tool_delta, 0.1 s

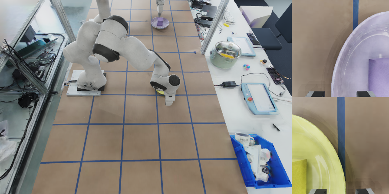R 185 977 644, -1 96 30, 1 30 -95, 29. L 175 965 1659, -1 92 -39, 3 -39 -92, 31. Camera 1010, 3 85 53, 100 -3 0

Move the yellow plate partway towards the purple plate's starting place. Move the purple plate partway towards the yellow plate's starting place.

R503501506500500500501 L506494511501501500501
